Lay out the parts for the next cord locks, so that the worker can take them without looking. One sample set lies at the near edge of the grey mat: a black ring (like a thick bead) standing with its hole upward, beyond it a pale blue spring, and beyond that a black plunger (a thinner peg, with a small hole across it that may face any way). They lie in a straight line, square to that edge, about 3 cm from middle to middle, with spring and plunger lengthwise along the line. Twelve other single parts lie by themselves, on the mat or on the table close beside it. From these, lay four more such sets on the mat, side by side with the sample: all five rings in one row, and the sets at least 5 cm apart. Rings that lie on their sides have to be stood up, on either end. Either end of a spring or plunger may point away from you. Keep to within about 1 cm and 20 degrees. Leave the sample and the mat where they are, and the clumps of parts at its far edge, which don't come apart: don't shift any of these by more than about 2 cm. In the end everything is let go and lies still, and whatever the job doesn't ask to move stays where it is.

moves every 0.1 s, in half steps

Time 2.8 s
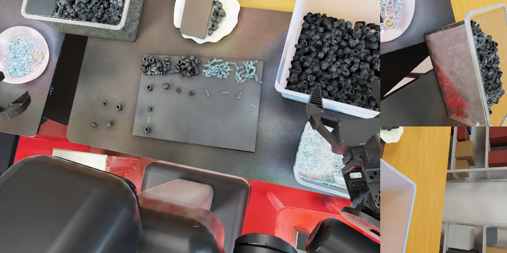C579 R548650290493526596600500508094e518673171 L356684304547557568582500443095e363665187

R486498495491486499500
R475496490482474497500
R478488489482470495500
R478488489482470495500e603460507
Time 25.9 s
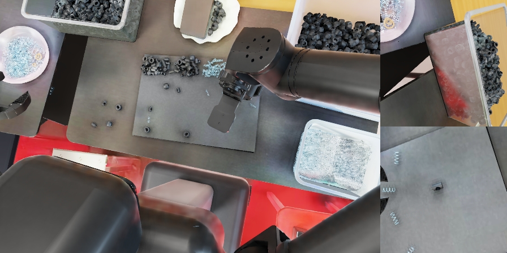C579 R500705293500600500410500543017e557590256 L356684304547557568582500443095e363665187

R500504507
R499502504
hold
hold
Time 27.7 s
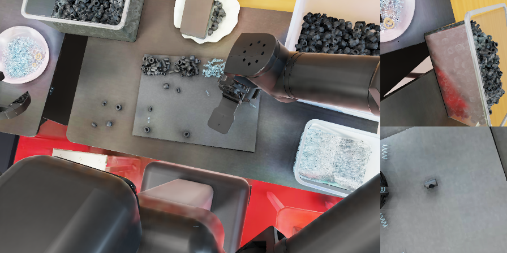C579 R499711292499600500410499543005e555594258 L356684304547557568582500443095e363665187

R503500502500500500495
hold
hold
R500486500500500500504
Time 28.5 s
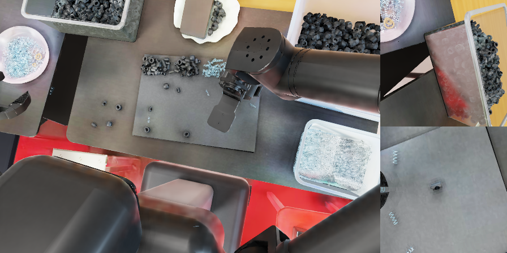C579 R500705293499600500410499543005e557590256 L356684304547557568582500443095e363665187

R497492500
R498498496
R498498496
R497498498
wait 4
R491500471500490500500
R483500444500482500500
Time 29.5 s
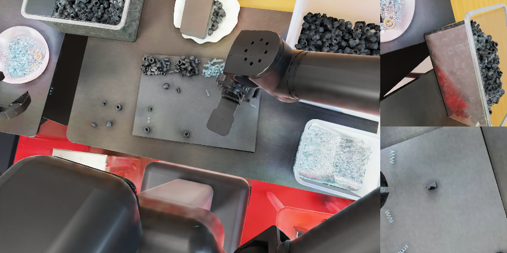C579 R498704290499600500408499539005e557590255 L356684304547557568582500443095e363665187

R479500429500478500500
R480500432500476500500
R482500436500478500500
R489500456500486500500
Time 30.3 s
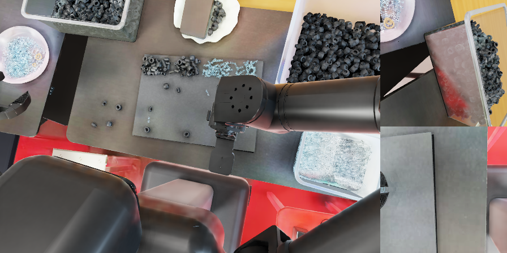C579 R493706272499600500402499518005e557589255 L356684304547557568582500443095e363665187

R495512482500492500500
R496510485
R497510493
R500512497
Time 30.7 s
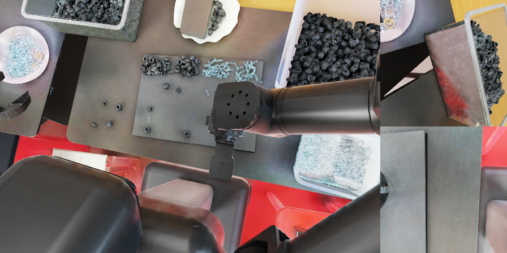C579 R492708270499600500401499515005e557590256 L356684304547557568582500443095e363665187

R501514498500498500500
R502514501
R502510501
R502508501
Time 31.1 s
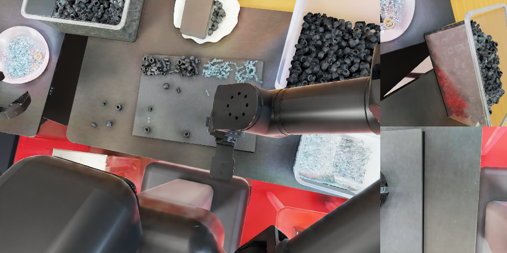C579 R492710269499600500401499514005e556592257 L356684304547557568582500443095e363665187

R502506501500500500514
R502504501500500500510
R502504501500500500508
hold
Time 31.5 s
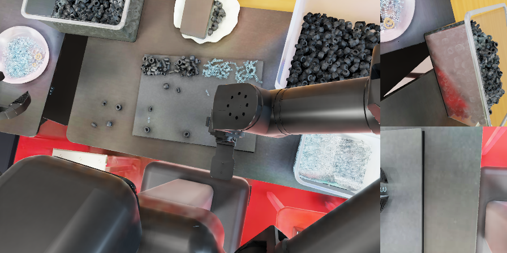C579 R492710269499600499401499514014e556592257 L356684304547557568582500443095e363665187

hold
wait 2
R499486502500502500500
R499474502500506500500
R499470509502520501500
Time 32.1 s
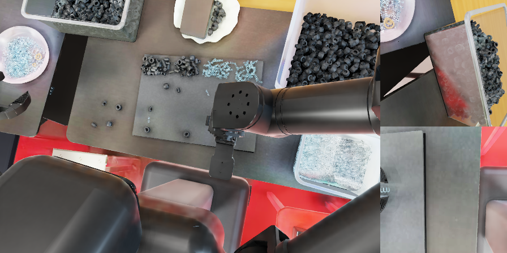C579 R493708270499600499402499518014e557591256 L356684304547557568582500443095e363665187

R498474513502534501500
R497480518500538500505
R495484521500536500505
R496490524502536501500
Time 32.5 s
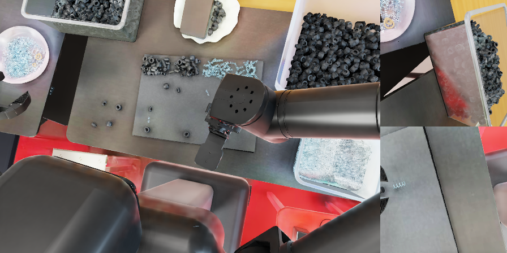C579 R493704274500600500410499544018e559592254 L356684304547557568582500443095e363665187

R496494524500536503500
R496496524499538502500
R498496528500538500500
R498498528500536500500
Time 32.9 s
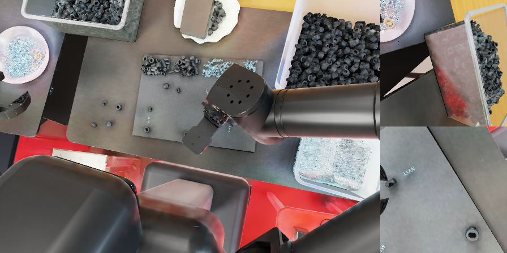C579 R492704280499600500425499566019e559595254 L356684304547557568582500443095e363665187

R496498527500536500500
R495498528500538500500
R495498528500536500500
R495498528502536501500
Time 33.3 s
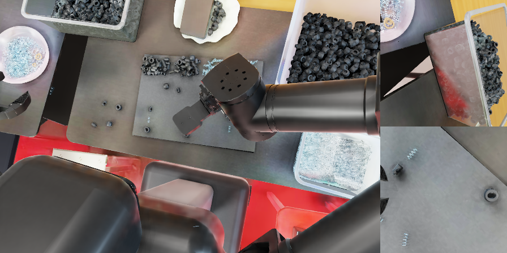C579 R492704285500600501446499584019e558599256 L356684304547557568582500443095e363665187

R495498528500538503500
R495498528499538502500
R495500528500536500500
R493500517502520501500
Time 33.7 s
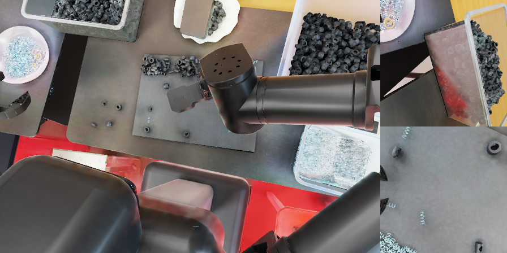C579 R492704290500600501467499594019e556604258 L356684304547557568582500443095e363665187

R495500514499516502500
R500500514500522500500
R497498518502522501500
R494498508499514502500
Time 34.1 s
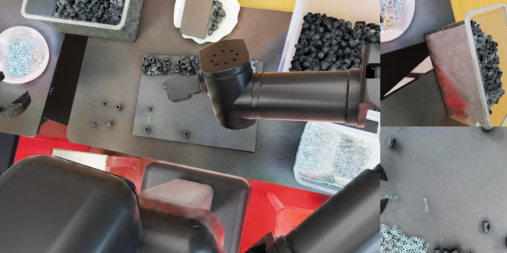C579 R492704293500600501480499598019e555607259 L356684304547557568582500443095e363665187

R498502510500514500500
R498506510500518500500
R497506508499520502500
R497506508499518502500
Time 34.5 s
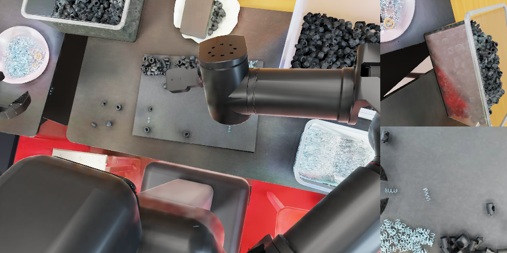C579 R492705295500600501492499600019e554611260 L356684304547557568582500443095e363665187

R497502505500510500500
hold
hold
hold
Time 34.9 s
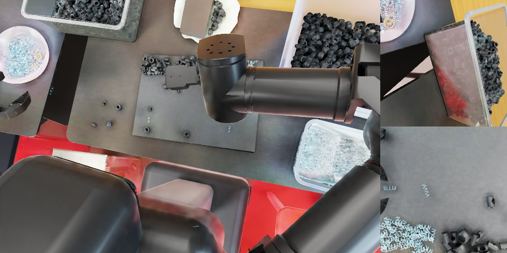C579 R491705296500600501496499600019e553613261 L356684304547557568582500443095e363665187

hold
R497514498499498502500
R492528497499496502500
R497530498
R500522497
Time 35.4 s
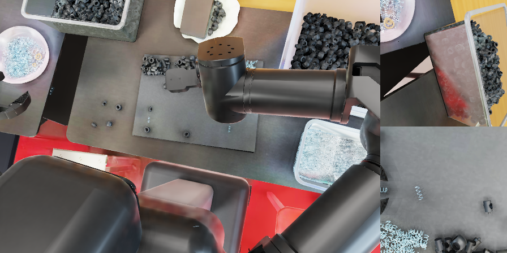C579 R490709295499600500494500600019e552615261 L356684304547557568582500443095e363665187

R502512501
R500508500
R502504501501500498494
R502502501501500498494e497492505
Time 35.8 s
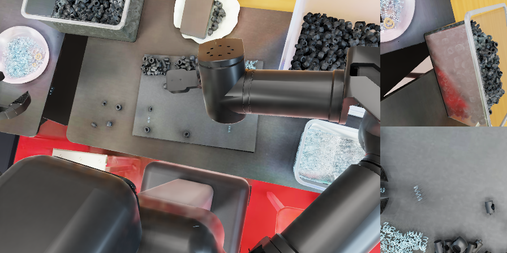C579 R490711295499600500494500600018e552616261 L356684304547557568582500443095e363665187

R500500500500498500490e498490503
R500500503500498500491
R503500502500500500493
R503500500500500500495
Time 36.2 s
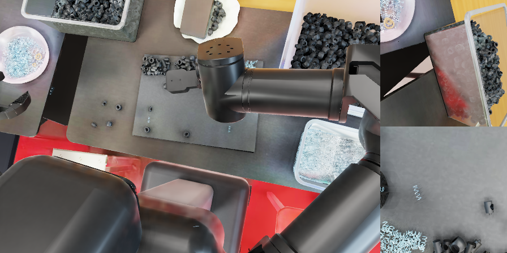C579 R490711295499600501494499600005e552615262 L356684304547557568582500443095e363665187

R501500498500500500495
hold
hold
R500488500500500500504
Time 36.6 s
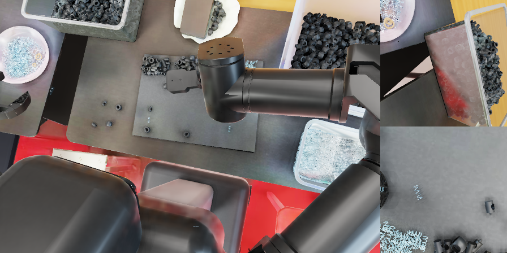C579 R490711295499600501494499600005e552615261 L356684304547557568582500443095e363665187

R500474500
R499464502
R498462503
R498476503
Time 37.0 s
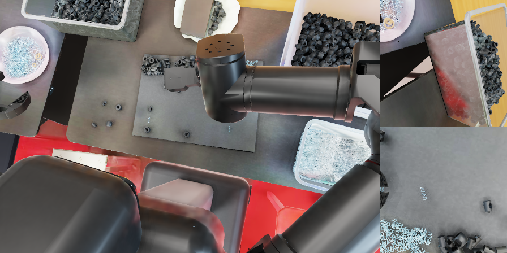C579 R490705295500600501494499600005e552611261 L356684304547557568582500443095e363665187

R498490503
hold
hold
R481498492500486500500
R465500483500470500500
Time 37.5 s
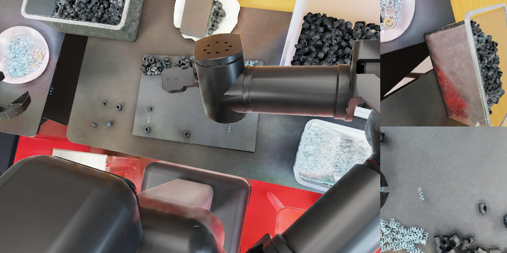C579 R489704295499600501491499600005e552610262 L356684304547557568582500443095e363665187

R458500480500462500500
R461500480498462499500
R461500480501460498500
R461502480501460498500
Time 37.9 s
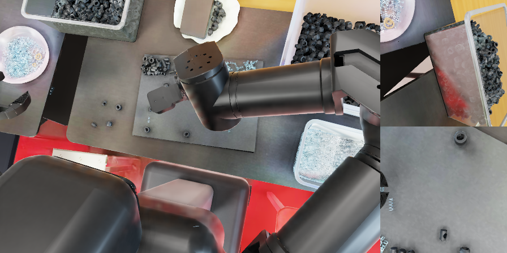C579 R480704291499600500464499593005e548605265 L356684304547557568582500443095e363665187

R462502478500462500500
R459500481500462500500
R461500480501462498500
R459500481501462498500
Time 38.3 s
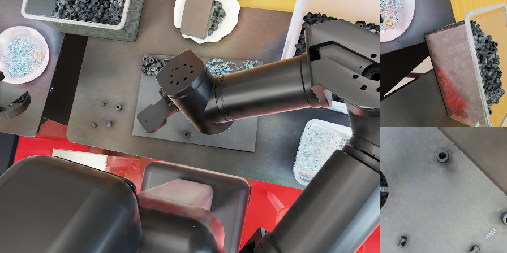C579 R472704286499600500440499580005e542601269 L356684304547557568582500443095e363665187

R461502480500462500500
R461502482500462500500
R463502484501462498500
R460500484501462498500
